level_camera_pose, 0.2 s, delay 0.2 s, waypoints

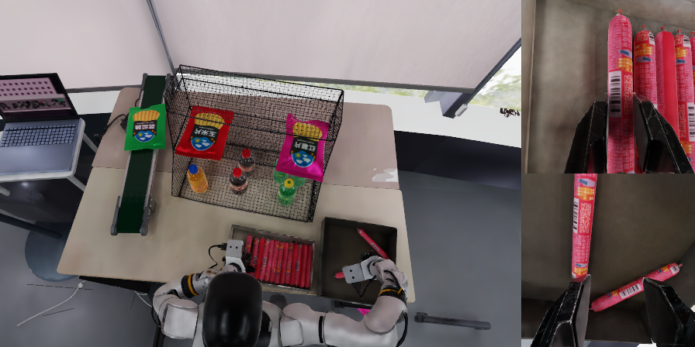R 343 1029 188, 5 95 30, -28 -27 92, 36. L -37 1090 227, 31 74 59, 95 -28 -15, 15. Camera 1113, 1 90 44, 100 -1 0
R586757297505595530472473592036 L491772307531574559595472485015

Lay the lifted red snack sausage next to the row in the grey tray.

R590759294510596524481478596036 L490774307530575559595473486007
